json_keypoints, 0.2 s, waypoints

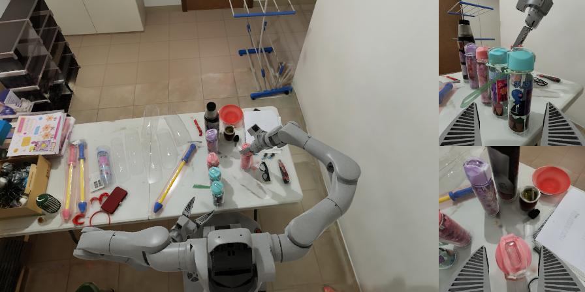R 608 -166 213, 40 29 -87, 59 -81 0, 91. L 320 95 142, 76 -60 -24, -62 -78 1, 115. Camera -167 40 1472, 53 -3 -84, -8 -100 -1
{"right": {"points": [560.2, -200.7, 317.2, 575.1, -121.3, 212.6, 640.6, -210.6, 212.8]}, "left": {"points": [229.0, 167.7, 170.8, 278.4, 42.6, 142.0, 361.9, 148.2, 141.2]}}

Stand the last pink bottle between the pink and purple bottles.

{"right": {"points": [560.1, -200.3, 310.8, 575.6, -123.0, 205.9, 638.2, -208.6, 205.7]}, "left": {"points": [228.9, 167.6, 170.9, 278.3, 42.4, 142.0, 361.9, 148.2, 141.2]}}
